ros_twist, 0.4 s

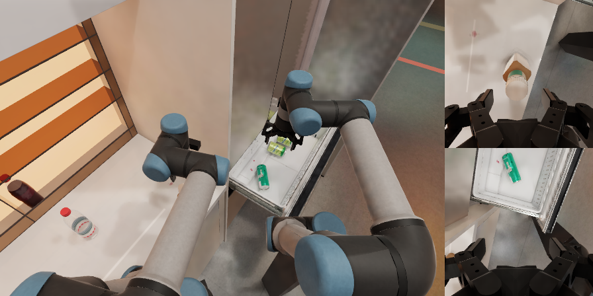R 319 -239 566, -3 4 -100, -69 -72 -1, 85. L 363 137 496, -6 6 -100, -69 -72 0, 65. Camera -126 198 1313, 55 -25 -79, -41 -91 0

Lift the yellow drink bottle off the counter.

right_twist: {linear: {x: -0.028, y: 0.025, z: 0.029}, angular: {x: 0.22, y: 0.04, z: -0.24}}
right_gripper: {position: 0.085}
left_twist: {linear: {x: -0.002, y: 0.002, z: -0.019}, angular: {x: 0.00, y: 0.00, z: 0.00}}
left_gripper: {position: 0.065}
